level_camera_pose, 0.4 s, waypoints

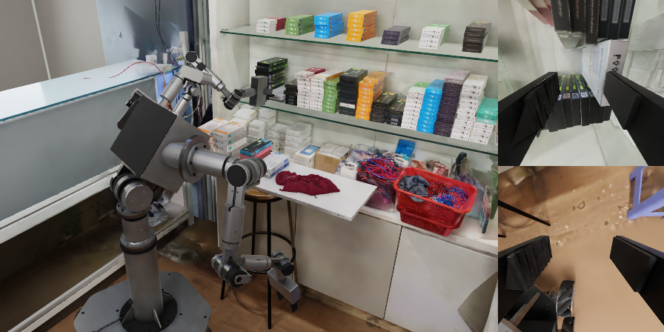R 165 1293 1300, 19 97 17, 61 2 -79, 72. L 117 587 2083, 58 14 81, -9 99 -11, 53. Base. Camera 928, 0 44 90, 100 0 0
R541823575519597517561502421072 L529647771558514581491599489053 B500500500

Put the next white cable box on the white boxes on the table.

L529657770558500581499600501053
